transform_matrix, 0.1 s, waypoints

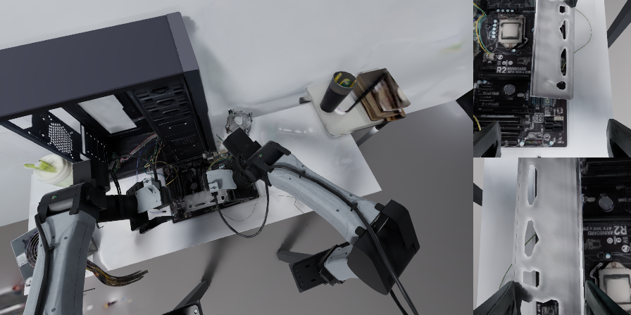R 298 -27 127, -1 53 -85, 100 -6 -4, 49. L 306 135 177, -2 -64 -77, -100 1 2, 74. Camera 149 -10 771, 35 -12 -93, -33 -95 0
right matrix: 0.069 0.998 -0.007 0.298 0.848 -0.055 0.527 -0.027 0.525 -0.043 -0.850 0.127; gripper: 0.049
left matrix: 0.004 -1.000 -0.018 0.306 -0.765 0.009 -0.644 0.135 0.644 0.017 -0.765 0.177; gripper: 0.074

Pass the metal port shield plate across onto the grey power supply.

right matrix: 0.020 1.000 0.013 0.300 0.815 -0.024 0.578 -0.016 0.579 -0.002 -0.816 0.151; gripper: 0.037
left matrix: -0.014 -1.000 -0.022 0.306 -0.749 0.025 -0.663 0.130 0.663 0.007 -0.749 0.181
